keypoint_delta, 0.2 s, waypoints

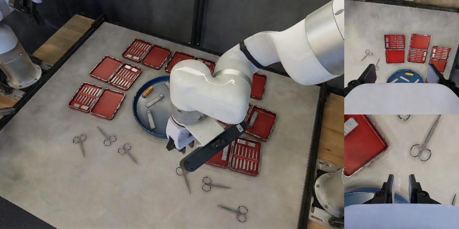R 31 641 320, 0 100 0, -78 0 -63, 22. L -294 366 541, -5 99 11, 34 -8 94, 89. Camera 703, -1 83 55, 100 1 0

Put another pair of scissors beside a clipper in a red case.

R504494440510501492489501509
